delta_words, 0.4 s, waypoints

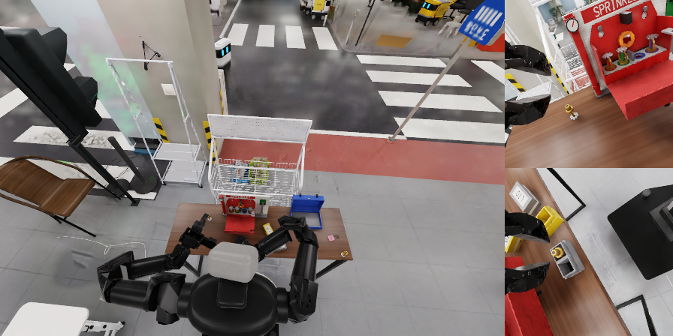R -23 1210 338, 14 97 21, -84 0 55, 33. L -273 1123 492, 11 63 77, -44 72 -54, 32. Camera 1357, 1 79 62, 100 -1 0

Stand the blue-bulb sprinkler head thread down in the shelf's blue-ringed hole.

R right 7 down 44 away 10 tipaway 0 open 1 L right 0 tipaway 0 close 1
